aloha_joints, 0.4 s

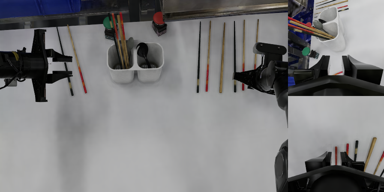R joints -6 126 -88 0 43 3, 471 -348 35, 26 -3 -96, 15 99 1, 20. L joints -1 114 -94 -48 65 -64, 453 159 193, 27 -66 -70, -93 -1 -36, 21. Camera 108 -30 1019, 31 0 -95, 1 -100 0
[-0.019, 1.990, -1.634, -0.832, 1.138, -1.121, 0.25, -0.099, 2.204, -1.529, 0.002, 0.747, 0.047, 0.23]

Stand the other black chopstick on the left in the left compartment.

[-0.201, 2.064, -1.594, -0.262, 0.958, -0.831, 0.26, -0.099, 2.204, -1.529, 0.002, 0.747, 0.047, 0.22]
